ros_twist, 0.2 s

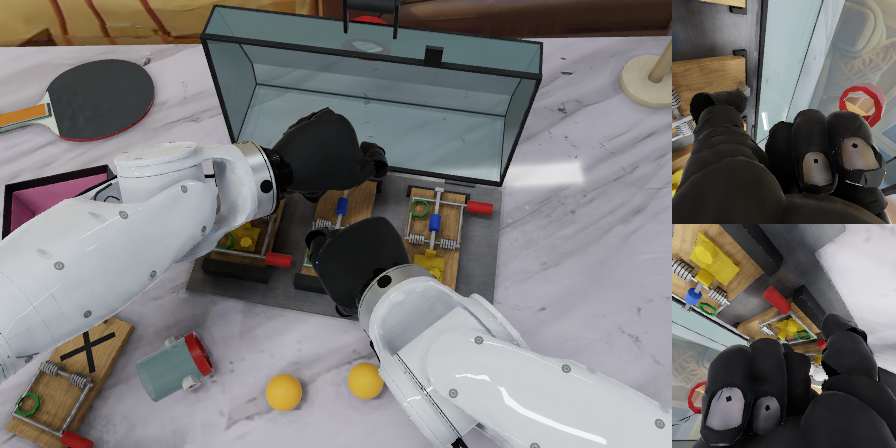R 437 8 66, 13 12 -98, -99 -8 -14, 46, tips -64 -103 192, -53 -160 205, -50 -116 104, -25 -109 113, -14 -107 107. L 577 20 86, 43 -19 -88, 47 -79 40, 44, tips -29 109 212, -14 156 214, -23 116 122, -2 109 119, 11 106 111. Camera 158 -5 698, 47 4 -88, 2 -100 -4

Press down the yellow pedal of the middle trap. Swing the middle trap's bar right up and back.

right_twist: {linear: {x: 0.005, y: -0.001, z: -0.046}, angular: {x: 0.00, y: -0.01, z: 0.00}}
right_gripper: {position: 0.049}
right_thumb: {thumb_x: 0.000, thumb_y: 0.000, thumb_z: 0.000}
right_index: {index_x: 0.000, index_y: 0.000, index_z: 0.000}
right_middle: {middle_x: 0.000, middle_y: 0.000, middle_z: 0.000}
right_ring: {ring_x: 0.000, ring_y: 0.000, ring_z: 0.000}
right_little: {little_x: 0.000, little_y: 0.000, little_z: 0.000}
left_twist: {linear: {x: 0.000, y: -0.009, z: -0.052}, angular: {x: -0.01, y: -0.01, z: 0.00}}
left_gripper: {position: 0.044}
left_thumb: {thumb_x: 0.000, thumb_y: 0.000, thumb_z: 0.000}
left_index: {index_x: 0.000, index_y: 0.000, index_z: 0.000}
left_middle: {middle_x: 0.000, middle_y: 0.000, middle_z: 0.000}
left_ring: {ring_x: 0.000, ring_y: 0.000, ring_z: 0.000}
left_little: {little_x: 0.000, little_y: 0.000, little_z: 0.000}
